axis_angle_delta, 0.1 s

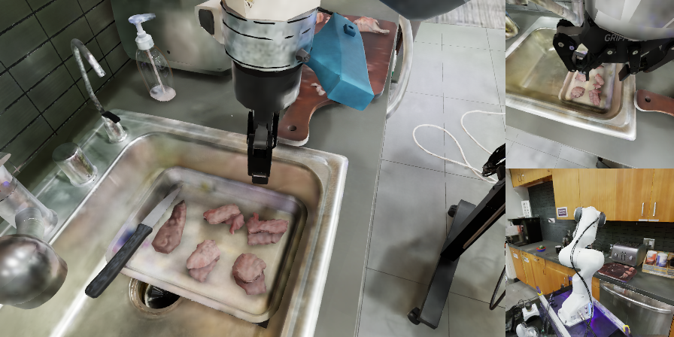R 422 560 80, 5 6 -100, 46 -89 -3, 71. Camera 252 797 422, 39 -49 -78, -83 -56 -7

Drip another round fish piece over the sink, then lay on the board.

position: -0.6 4.0 -2.0; rotation: -0.36 0.92 -0.18 2.3; gripper: 7.0
